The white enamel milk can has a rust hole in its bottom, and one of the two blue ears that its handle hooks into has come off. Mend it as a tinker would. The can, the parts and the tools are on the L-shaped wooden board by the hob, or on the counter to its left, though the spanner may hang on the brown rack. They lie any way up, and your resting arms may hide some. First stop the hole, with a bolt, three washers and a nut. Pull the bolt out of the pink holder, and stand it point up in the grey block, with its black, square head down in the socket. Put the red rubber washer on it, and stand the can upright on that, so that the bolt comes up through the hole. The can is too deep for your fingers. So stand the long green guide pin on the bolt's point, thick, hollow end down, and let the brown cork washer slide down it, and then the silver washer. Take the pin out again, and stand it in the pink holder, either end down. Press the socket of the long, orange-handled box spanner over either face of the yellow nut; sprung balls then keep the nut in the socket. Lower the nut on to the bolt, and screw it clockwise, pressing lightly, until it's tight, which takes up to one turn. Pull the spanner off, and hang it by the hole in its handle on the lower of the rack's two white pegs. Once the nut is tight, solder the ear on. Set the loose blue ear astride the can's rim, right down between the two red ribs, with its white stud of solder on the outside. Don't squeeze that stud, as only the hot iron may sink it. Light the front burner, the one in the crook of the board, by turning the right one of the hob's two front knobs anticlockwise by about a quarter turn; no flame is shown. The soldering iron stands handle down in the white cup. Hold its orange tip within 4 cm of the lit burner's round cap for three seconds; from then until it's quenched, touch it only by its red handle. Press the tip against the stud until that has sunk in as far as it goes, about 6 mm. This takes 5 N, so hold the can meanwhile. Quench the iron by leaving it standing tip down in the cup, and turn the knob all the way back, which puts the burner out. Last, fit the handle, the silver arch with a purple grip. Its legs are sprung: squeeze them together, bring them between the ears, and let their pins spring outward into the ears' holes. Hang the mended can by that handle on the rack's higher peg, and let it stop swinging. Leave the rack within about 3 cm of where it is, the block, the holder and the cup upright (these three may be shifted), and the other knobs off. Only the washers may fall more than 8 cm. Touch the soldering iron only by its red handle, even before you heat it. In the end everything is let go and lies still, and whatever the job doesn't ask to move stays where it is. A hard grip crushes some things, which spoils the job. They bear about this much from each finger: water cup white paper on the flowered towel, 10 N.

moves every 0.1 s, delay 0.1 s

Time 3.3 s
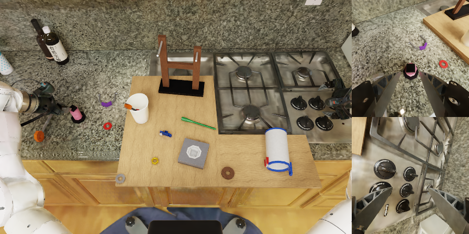C555 R637695401481582554481443580085e605635295 L387699401532581549585499447042e396656295

L500509503
L502508503
L503504503
L502505502
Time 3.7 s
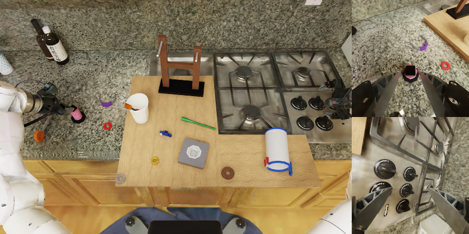C555 R637695401481582554481443580085e605635295 L387701402531582549585499447042e397655295

L502506503
L503507504
L503507504
L502505502
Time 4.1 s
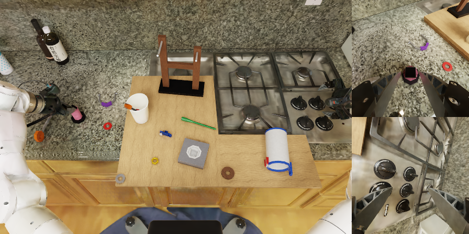C555 R637695401481582554481443580085e605635295 L388704403531582549585500447042e397656296

L501502500500500500492
L501501500500500500492e498496498
L501500500500500500484e498495498
L498501499499500501484
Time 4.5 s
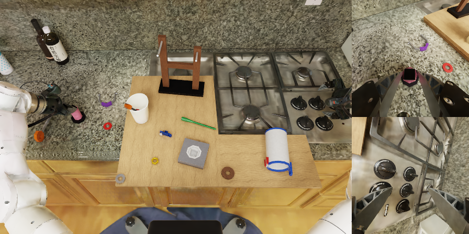C555 R637695401481582554481443580085e605635295 L388705403531582549585499447029e397656296

L499499500500500500484
L501498501501500499485
L501500500500500500492
L500501500500500500492
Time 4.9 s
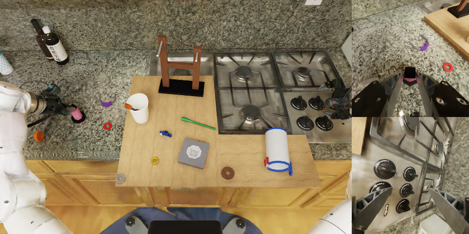C555 R637695401481582554481443580085e605635295 L388704403531582549585499447024e397655296

L500500500500500500492
hold
hold
hold
